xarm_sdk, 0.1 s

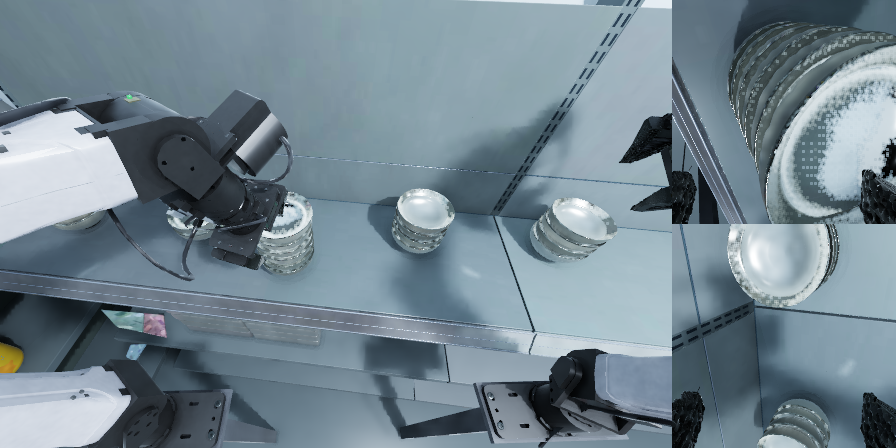R 251 -413 273, 36 -8 -93, -92 16 -37, 79. L 236 144 170, 32 -14 -94, 88 -31 35, 80. Camera -35 44 527, 64 -3 -77, -3 -100 2
right.set_servo_cartesian([251.2, -412.9, 272.8, -158.3, -0.9, -100.1])
right.set_gripper_position(718)
left.set_servo_cartesian([236.2, 144.1, 170.4, 159.3, 1.7, 70.3])
left.set_gripper_position(722)

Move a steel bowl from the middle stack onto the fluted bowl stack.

right.set_servo_cartesian([239.8, -409.1, 277.1, -160.0, 0.3, -100.5])
right.set_gripper_position(720)
left.set_servo_cartesian([236.8, 147.5, 168.5, 159.2, 0.1, 70.5])
left.set_gripper_position(726)
